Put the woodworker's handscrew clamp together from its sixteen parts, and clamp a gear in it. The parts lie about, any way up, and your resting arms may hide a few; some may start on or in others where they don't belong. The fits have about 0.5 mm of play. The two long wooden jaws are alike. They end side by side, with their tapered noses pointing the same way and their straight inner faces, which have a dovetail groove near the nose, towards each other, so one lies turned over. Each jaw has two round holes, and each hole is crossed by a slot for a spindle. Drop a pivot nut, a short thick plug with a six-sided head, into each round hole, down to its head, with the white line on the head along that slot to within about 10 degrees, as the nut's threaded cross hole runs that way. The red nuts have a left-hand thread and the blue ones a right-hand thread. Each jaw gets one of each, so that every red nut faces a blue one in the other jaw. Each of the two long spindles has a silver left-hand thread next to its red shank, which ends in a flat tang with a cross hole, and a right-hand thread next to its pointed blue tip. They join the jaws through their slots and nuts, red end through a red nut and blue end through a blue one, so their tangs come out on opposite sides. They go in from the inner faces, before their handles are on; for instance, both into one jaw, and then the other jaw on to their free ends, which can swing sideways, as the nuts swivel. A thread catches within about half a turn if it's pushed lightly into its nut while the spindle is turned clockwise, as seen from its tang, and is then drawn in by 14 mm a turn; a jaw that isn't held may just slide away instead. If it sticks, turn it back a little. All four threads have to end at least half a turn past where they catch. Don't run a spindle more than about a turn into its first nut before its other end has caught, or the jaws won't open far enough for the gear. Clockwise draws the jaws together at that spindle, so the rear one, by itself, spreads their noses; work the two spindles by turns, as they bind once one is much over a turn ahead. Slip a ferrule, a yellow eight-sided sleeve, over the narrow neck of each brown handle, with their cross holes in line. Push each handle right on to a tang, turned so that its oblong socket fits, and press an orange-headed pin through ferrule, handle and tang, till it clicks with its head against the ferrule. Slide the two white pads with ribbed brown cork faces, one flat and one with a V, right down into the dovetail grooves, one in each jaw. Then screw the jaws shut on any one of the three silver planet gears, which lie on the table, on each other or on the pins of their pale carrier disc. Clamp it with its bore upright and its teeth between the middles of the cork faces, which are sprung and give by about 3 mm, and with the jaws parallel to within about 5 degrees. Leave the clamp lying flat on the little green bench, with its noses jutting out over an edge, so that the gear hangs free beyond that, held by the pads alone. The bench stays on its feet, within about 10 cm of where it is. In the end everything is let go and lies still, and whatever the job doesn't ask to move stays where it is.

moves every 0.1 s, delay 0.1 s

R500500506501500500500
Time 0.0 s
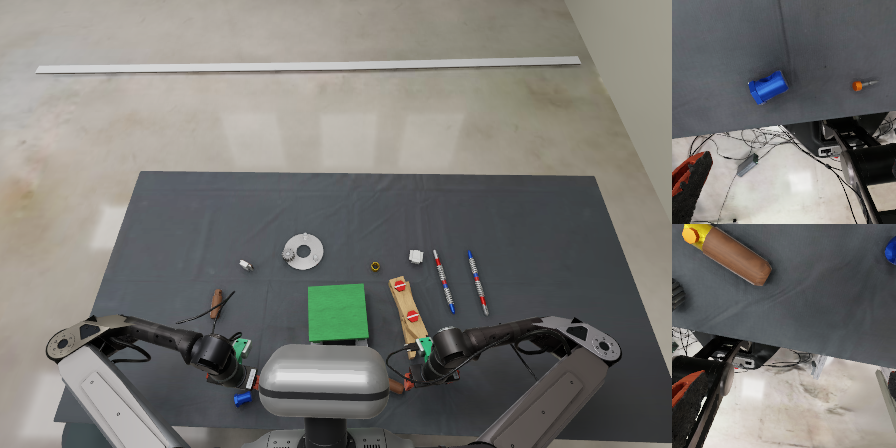C560 R552760283495599484599507515098 L435757283503599489598495482099

R500501514503500500500
R500501518504500500500
R500501518504500500500
R500501517504500500500
R500501517504500500500
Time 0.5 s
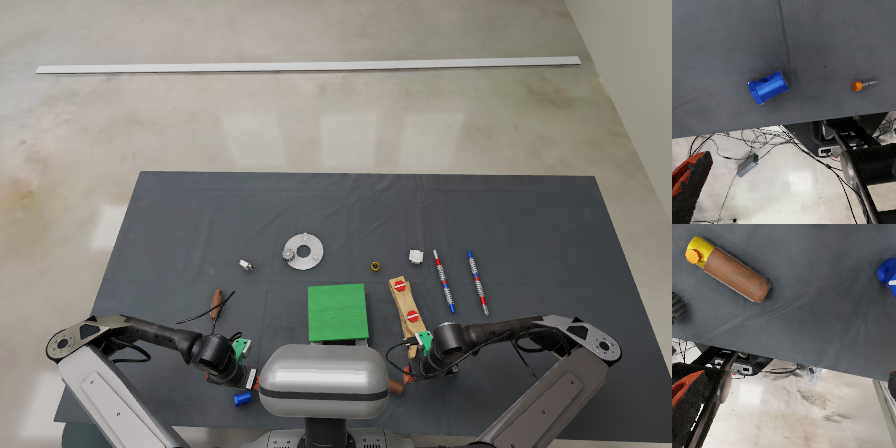C560 R552760288495599487598507517098 L435757283503599489598495482099

R499500518504500499500
R499500519504500499500
R498500519504499500500
R499501519505499500500
R499501519505499500500
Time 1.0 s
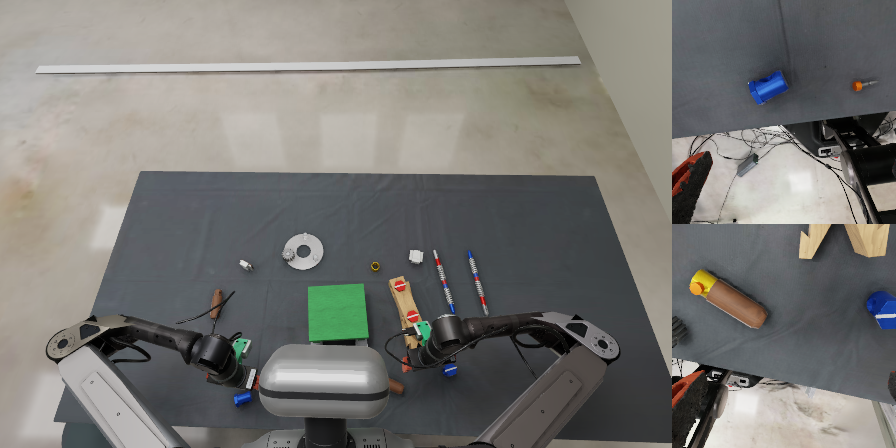C560 R551761295495600492598507519098 L435757283503599489598495482099

R499501517504499500500
R499500518504500500474
R499500518504500500474
R498500519504499500486
R498501519504499500500
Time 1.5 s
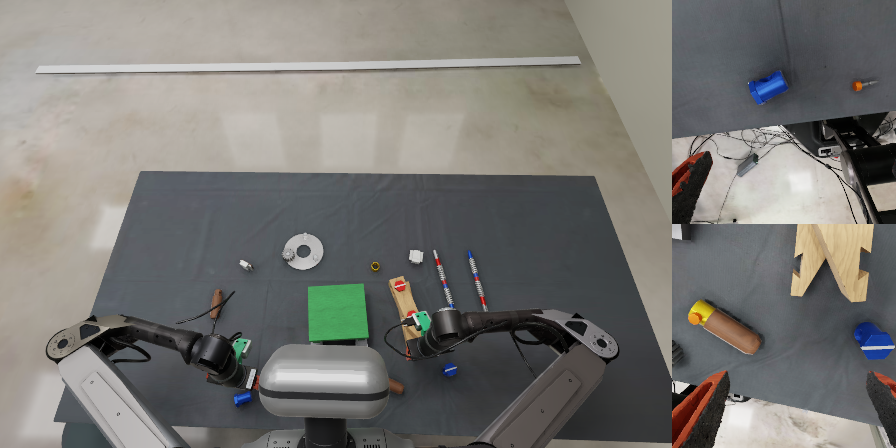C560 R551762303495600498598506521074 L435757283503599489598495482099

R498501519504500500500
R498500518504500500500
R497500517504499500500
R497501518504499500500
R498501518505499500500
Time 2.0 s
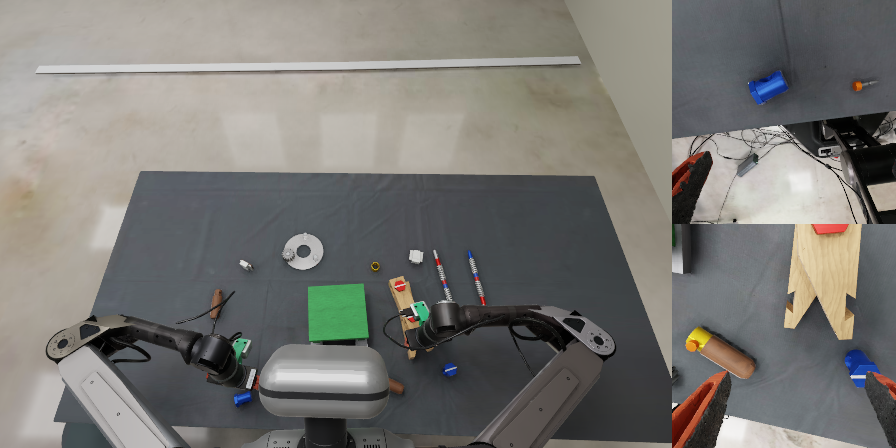C560 R551762310495600504597504524073 L435757283503599489598495482099

R498501518505499500500
R498501517504499501500
R498501518504500501500
R499501518504500500500
R499502516503500500500
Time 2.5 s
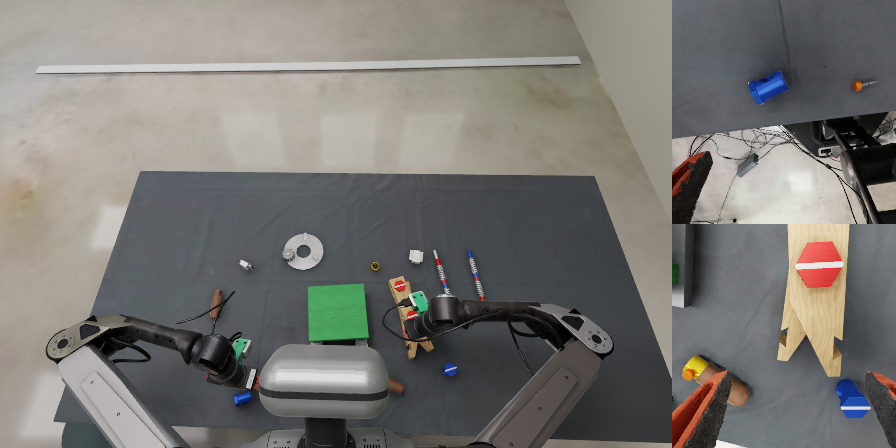C560 R551763318494599511597503526073 L435757283503599489598495482099

R498502516503499500500
R498502516504499500500
R497501516504500500500
R498501514503500500500
R498501514503499500500
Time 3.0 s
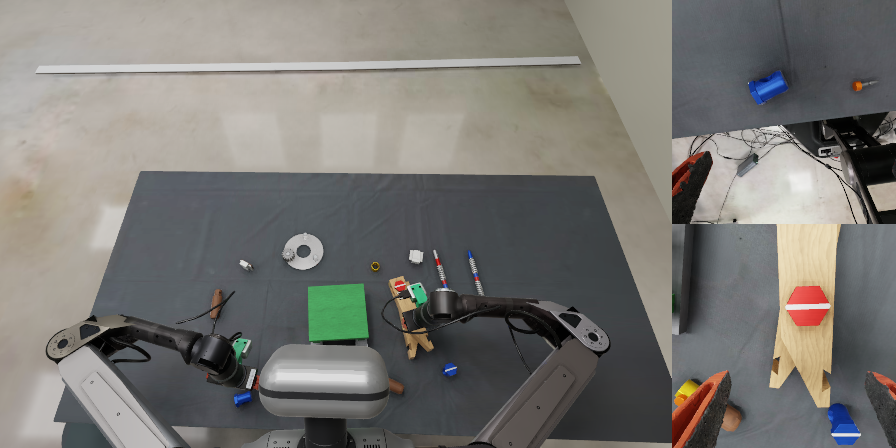C560 R551763325494599516596502527073 L435757283503599489598495482099

R498501513
R498501512502500500500
R498500511503500500500
R499501510
R499501508502499500500
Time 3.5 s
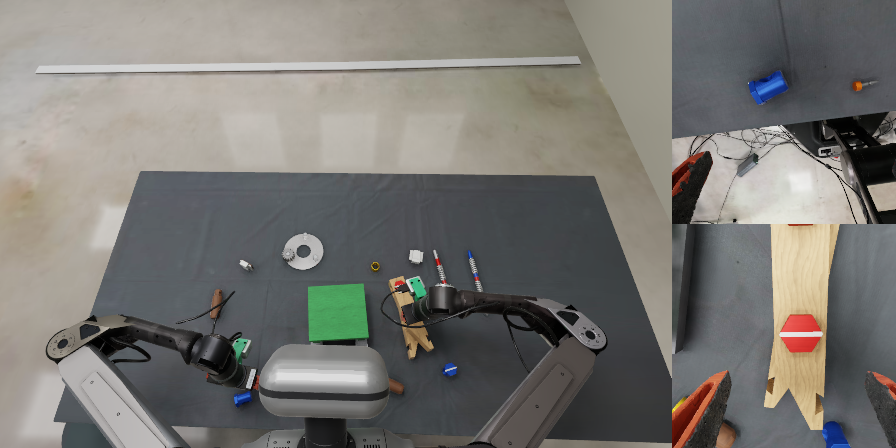C560 R550764330493598519596501528073 L435757283503599489598495482099

R499500507
R499500507
R499500508502500500500
R498500507
R499500506
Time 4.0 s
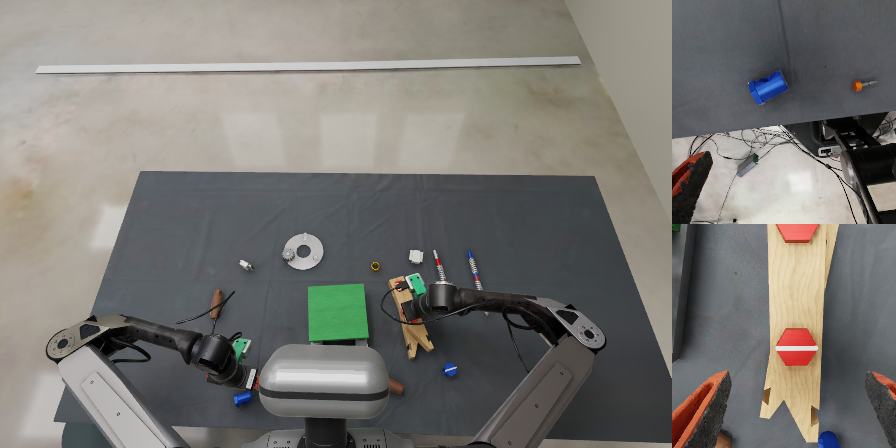C560 R550764333493597521596500530073 L435757283503599489598495482099

R499501506
R499500506502500501500
R499500506
R500500505
R500500505
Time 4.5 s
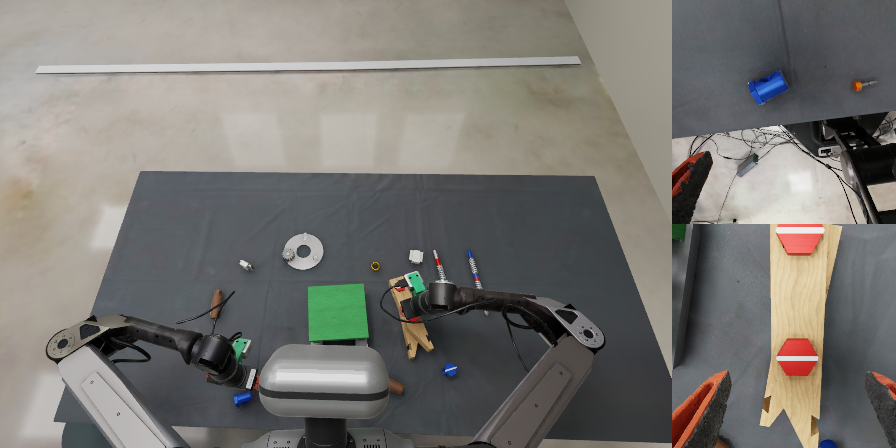C560 R550764335492597523595501530073 L435757283503599489598495482099

R500500505
R500500505
R500500505501500500500
R499500505
R499500505
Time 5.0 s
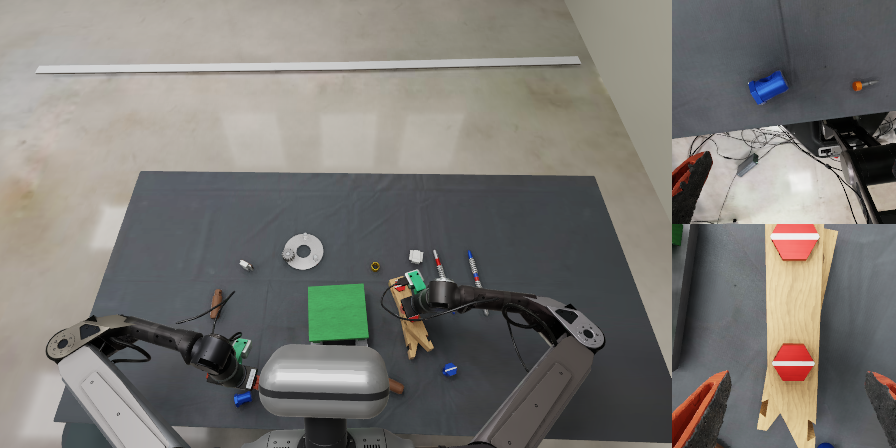C560 R550764336492597523595501530073 L435757283503599489598495482099

R499500505502500500500
R499500505
R499500504
R499500503
R499500503
